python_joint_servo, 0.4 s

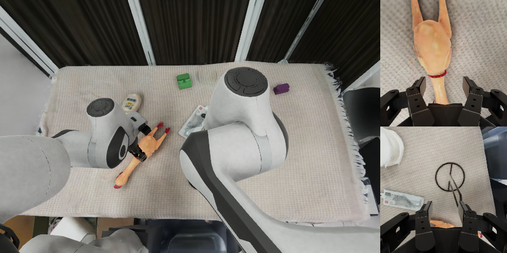R joints 20 -31 9 -152 13 123 84, 317 -50 279, -2 11 -99, -95 31 5, 42. L joints -13 -8 10 -163 -1 151 -8, 340 228 95, -8 -3 -100, -61 -79 7, 58. Camera 118 -14 888, 40 4 -92, 4 -100 -3
right.servo_j([0.350, -0.547, 0.150, -2.661, 0.219, 2.139, 1.463])
right.gripper.move(0.042)
left.servo_j([-0.219, -0.142, 0.173, -2.850, -0.021, 2.629, -0.147])
left.gripper.move(0.058)

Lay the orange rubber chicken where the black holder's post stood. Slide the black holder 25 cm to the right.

right.servo_j([0.345, -0.591, 0.283, -2.673, 0.180, 2.089, 1.701])
left.servo_j([-0.146, -0.212, 0.166, -2.918, 0.069, 2.619, -0.247])
